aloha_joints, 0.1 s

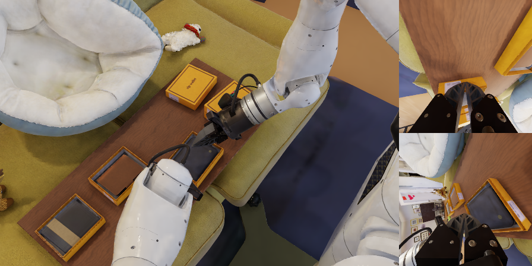R joints 18 -77 -94 -109 -155 0 57, 435 -72 106, 53 65 -54, -35 -42 -84, 0. L joints 20 -47 14 -99 141 -31 15, 438 5 48, 29 -46 -84, 96 11 27, 0. Camera 114 362 974, 32 -45 -83, -81 -59 0
[0.355, -0.828, 0.247, -1.720, 2.459, -0.535, 0.257, 0.00, 0.319, -1.346, -1.646, -1.903, -2.702, -0.007, 0.999, 0.00]

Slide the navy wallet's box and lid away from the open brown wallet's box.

[0.353, -0.827, 0.242, -1.723, 2.455, -0.535, 0.260, 0.00, 0.319, -1.346, -1.646, -1.903, -2.702, -0.007, 0.999, 0.00]
